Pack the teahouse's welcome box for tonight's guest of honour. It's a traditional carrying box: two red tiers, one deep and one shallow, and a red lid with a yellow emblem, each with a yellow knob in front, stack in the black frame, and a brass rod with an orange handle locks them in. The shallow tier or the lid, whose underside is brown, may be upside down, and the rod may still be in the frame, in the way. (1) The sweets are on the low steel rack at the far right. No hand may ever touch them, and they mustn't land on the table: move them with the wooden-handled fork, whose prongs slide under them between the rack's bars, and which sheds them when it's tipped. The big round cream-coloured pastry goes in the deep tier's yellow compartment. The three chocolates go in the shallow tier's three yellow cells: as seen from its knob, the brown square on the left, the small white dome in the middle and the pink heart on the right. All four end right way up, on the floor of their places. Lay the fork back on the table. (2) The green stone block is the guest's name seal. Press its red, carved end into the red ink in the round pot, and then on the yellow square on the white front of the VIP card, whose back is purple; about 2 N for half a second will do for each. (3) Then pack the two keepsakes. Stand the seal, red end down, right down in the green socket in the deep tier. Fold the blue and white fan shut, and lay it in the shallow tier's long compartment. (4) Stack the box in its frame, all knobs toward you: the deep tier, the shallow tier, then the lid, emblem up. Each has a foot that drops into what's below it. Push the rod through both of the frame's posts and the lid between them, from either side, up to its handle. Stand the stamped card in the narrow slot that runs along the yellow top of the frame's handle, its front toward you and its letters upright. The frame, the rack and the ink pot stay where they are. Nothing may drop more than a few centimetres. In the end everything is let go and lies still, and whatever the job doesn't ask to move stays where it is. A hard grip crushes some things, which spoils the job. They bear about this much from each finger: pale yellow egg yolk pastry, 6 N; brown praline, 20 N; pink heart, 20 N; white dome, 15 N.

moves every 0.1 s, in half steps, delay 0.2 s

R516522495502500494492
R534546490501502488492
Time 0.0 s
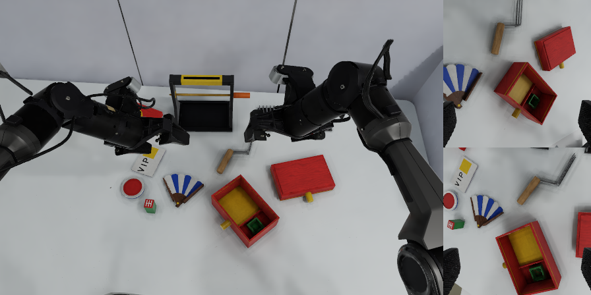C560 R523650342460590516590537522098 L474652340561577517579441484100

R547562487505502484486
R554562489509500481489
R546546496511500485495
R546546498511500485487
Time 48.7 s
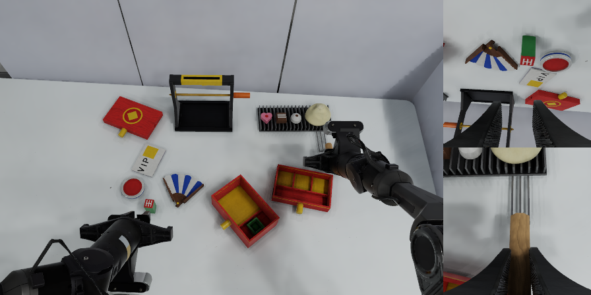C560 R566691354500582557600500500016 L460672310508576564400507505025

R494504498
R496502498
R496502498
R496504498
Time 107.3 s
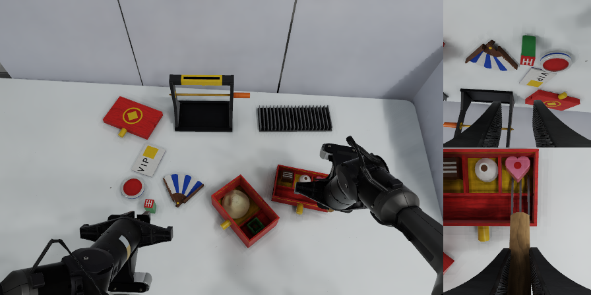C560 R557682320505598517598499479016 L460672310508576564400507505025

R489488489
R489488487
R489488485
R489488483504500502490
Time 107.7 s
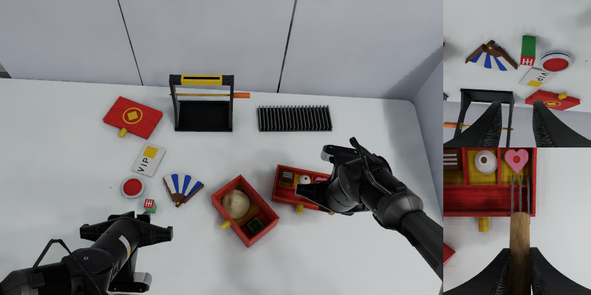C560 R557680318505599516598499479016 L460672310508576564400507505025

R489484483508500502490
R491482482510502501490
R493478486512502499490
R495478490514502499490
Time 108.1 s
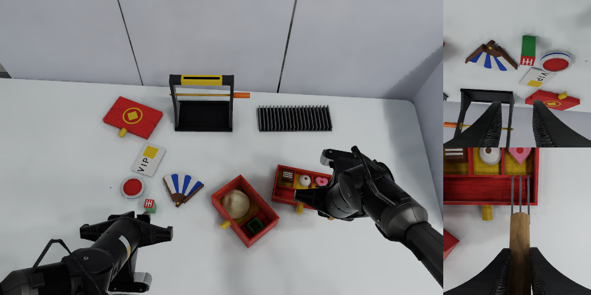C560 R555677314505598519598499479016 L460672310508576564400507505025

R496486496510500499490
R498494500506500500490
R496498504
R496498506
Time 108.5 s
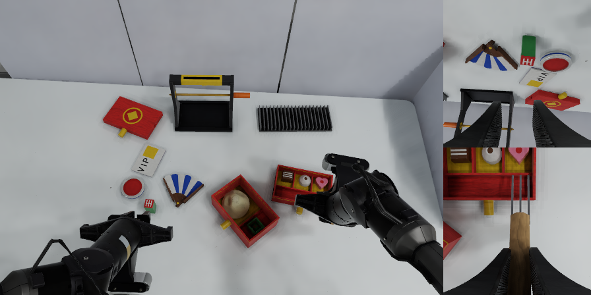C560 R555675312506597523598499479016 L460672310508576564400507505025

R496498506
R496498506
R496498506
R496498506
R498498504
hold
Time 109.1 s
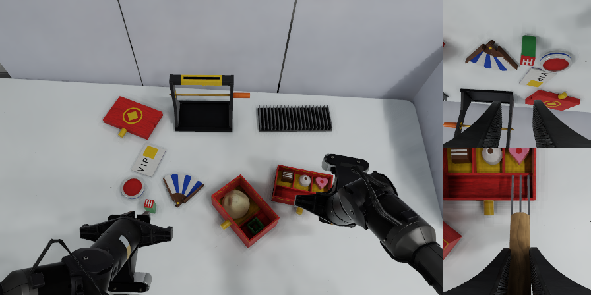C560 R555675313506597524598499479016 L460672310508576564400507505025

hold
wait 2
R485498517506496508490
R472494534511492515490
R455492552517488523490
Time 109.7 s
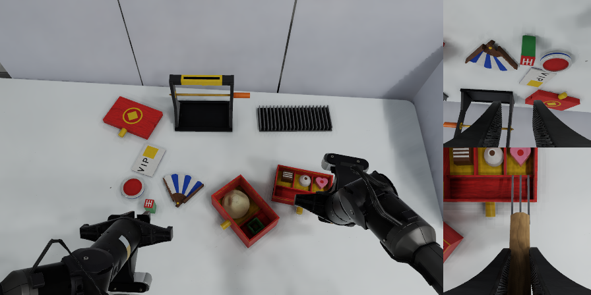C560 R555675313505597525598500479016 L460672310508576564400507505025

R447492565519486527490
R450496577523486527490
R454496585527488527490
R467498566523492519490
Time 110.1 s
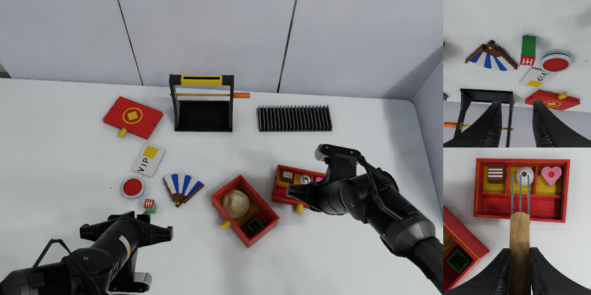C560 R546674324488592537598517488016 L460672310508576564400507505025

R482498571525496515490
R492498581527500513490
R500500572524502509490
R512500575526506505490
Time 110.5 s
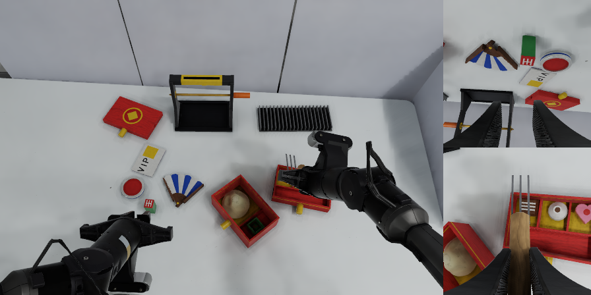C560 R543674334480586547596526494016 L460672310508576564400507505025

R524504581528510501490
R528504579526510501490
R538506578526514497490
R548508578526516495490
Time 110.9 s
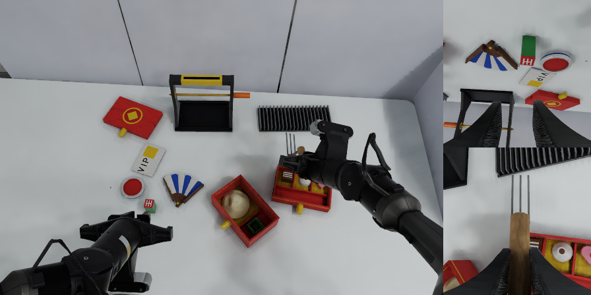C560 R545675346480577561596529494016 L460672310508576564400507505025

R552510573526518493490
R560512569525518489490
R566514567523520487490
R570514564523520487490
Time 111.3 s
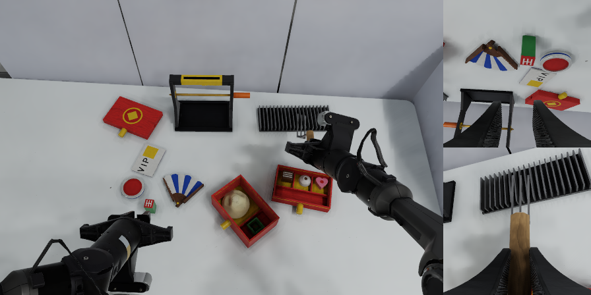C560 R552677356489570570596526489016 L460672310508576564400507505025

R575518558521520483490
R579520554519522483490
R575520546517520481490
R580526538513522481490
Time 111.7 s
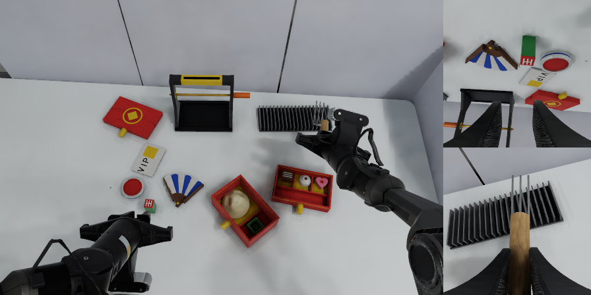C560 R564682366503561579596519481016 L460672310508576564400507505025

R584530532511524477490
R577528526507522480490
R573530518505520480490
R567528512503520482490
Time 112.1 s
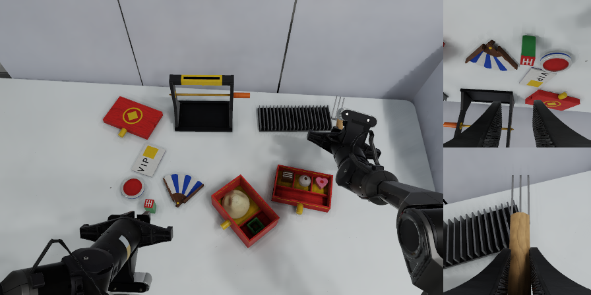C560 R574686370517556581596511472016 L460672310508576564400507505025

R553522509501514486490
R542518506499512488490
R538516504499510490490
R528518503500508492490
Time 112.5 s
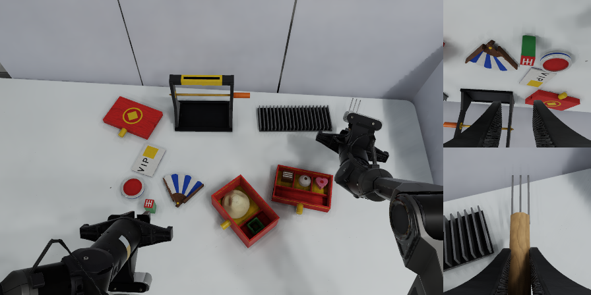C560 R582691371527554579594504466016 L460672310508576564400507505025

R518520501500506496490
R512522501
R510520503
R508518504
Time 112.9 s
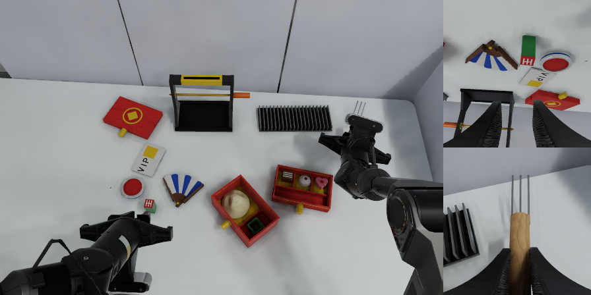C560 R584694371531554578593500463016 L460672310508576564400507505025

R508516506
R508516506
R508512506
R508508506
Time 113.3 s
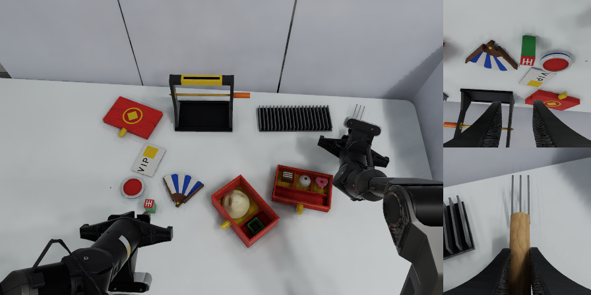C560 R584697371531555578593500463016 L460672310508576564400507505025

R508506506
R508504506
R508502504
R508500504
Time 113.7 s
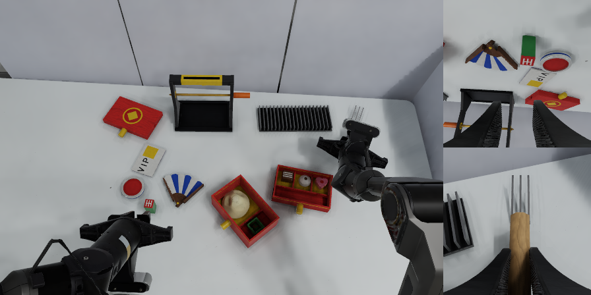C560 R584698371531554578593500463016 L460672310508576564400507505025

R508500504
R506500504
R504500502
hold
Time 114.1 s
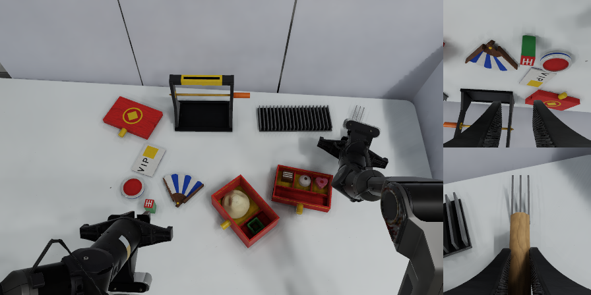C560 R585698372531554578593500463016 L460672310508576564400507505025

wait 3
R500500500502500500521 L492496508498490494500
R500500500502500500522 L485492515497480488500
R493488490500500500516 L475490519497470482500
R487480479 L471488522497464478500
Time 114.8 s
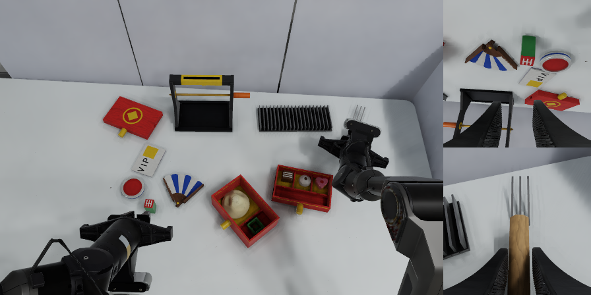C560 R585698372532553579593501462035 L459672311507576564400508502025

R484470469 L465488522495458476500
R482464463 L463488522495456474500
R482472469 L461490520495454474500
R485482473 L459492518495454474500
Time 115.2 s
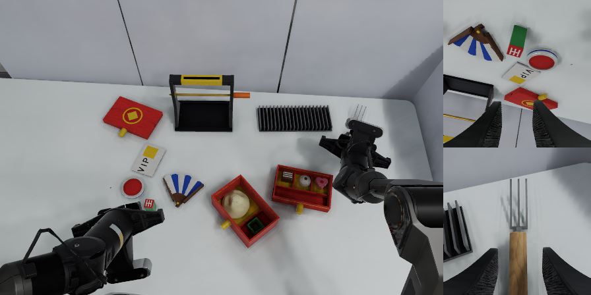C560 R584692369533552579592501461036 L453670315502577563405520478025

R461486476492488500500 L457492516495454476500
R436486473488478501500 L457492516495454476500
R417486474486470499500 L459494514497454476500
R407486475486466499500 L461494512497456478500
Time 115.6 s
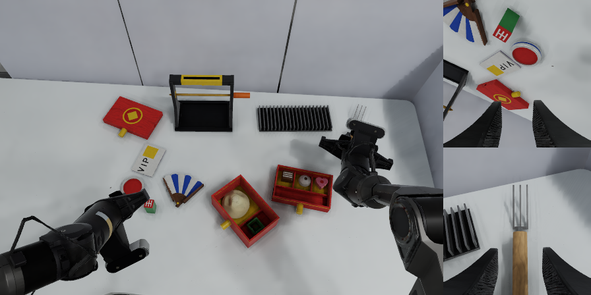C560 R579688366528553580594500467036 L446669318497579561416531455025

R421492480488472499500 L468496510497466482500
R419494482488470499500 L470496508499468484500
R413496483488468499500 L470496508499468484500
R415496482488468499500 L472496507499468484500
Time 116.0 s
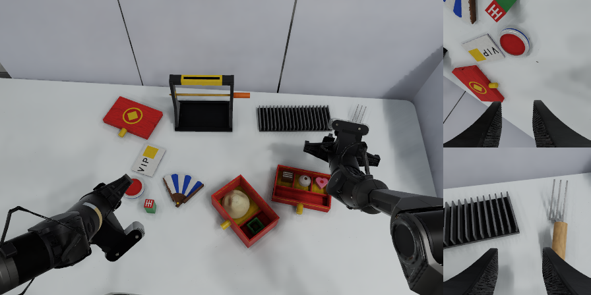C560 R567685364516557581598499481036 L441669319492581559429537440025

R409496481488466497500 L470496506499466482500
R407494481488464497500 L468496506499466482500
R411494483490466497500 L470494506499468484500
R411492483490466497500 L472494505499468482500
